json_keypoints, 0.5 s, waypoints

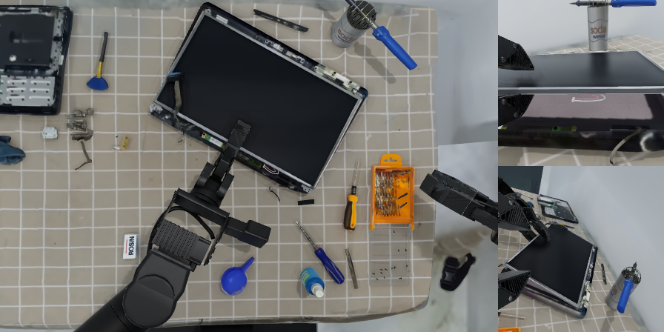R 279 -323 219, 51 72 -47, 10 -59 -80, 51. L 367 -27 61, 77 -40 -50, -44 24 -86, 29. Camera 296 4 870, 1 -6 -100, 0 -100 6
{"right": {"points": [218.3, -409.7, 274.9, 275.5, -302.0, 246.9, 282.9, -343.9, 190.2]}, "left": {"points": [274.9, 20.5, 122.0, 356.0, -21.4, 40.4, 377.6, -33.1, 82.5]}}

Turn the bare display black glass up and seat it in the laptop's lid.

{"right": {"points": [218.4, -409.7, 274.9, 275.6, -302.2, 246.7, 282.9, -343.6, 190.7]}, "left": {"points": [305.0, 4.4, 150.0, 350.7, -19.5, 36.4, 396.5, -44.2, 80.6]}}
